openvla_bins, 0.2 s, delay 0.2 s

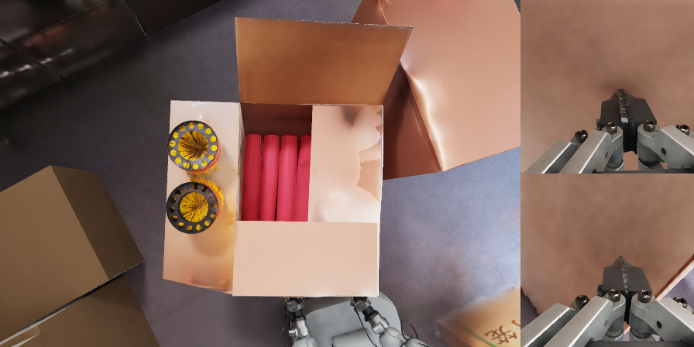R 392 489 1338, -51 -73 44, 71 -65 -26, 0. L 138 477 1340, -16 -88 44, 86 -34 -37, 0. Camera 1794, 0 -8 -100

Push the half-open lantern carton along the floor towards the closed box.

128 123 129 128 128 127 0 128 124 128 127 128 129 0
